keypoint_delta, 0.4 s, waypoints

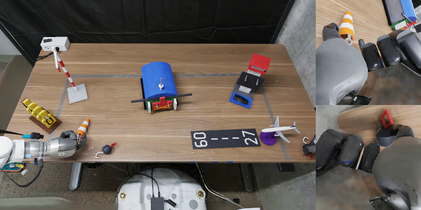R 645 848 312, 10 97 -20, -82 -3 -57, 36, tips -82 -141 224, -80 -187 225, -38 -138 130, -17 -140 127, 0 -150 119. L -352 816 372, 10 35 93, 97 16 -16, 53, tips -61 139 221, -62 204 221, -22 148 125, -2 150 121, 15 159 110. Camera 869, 0 85 53, 100 0 0

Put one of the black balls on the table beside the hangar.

R500500500471499479529501520t500500500i500500500l500500500 L529463500451533501440558452t500500500i500500500
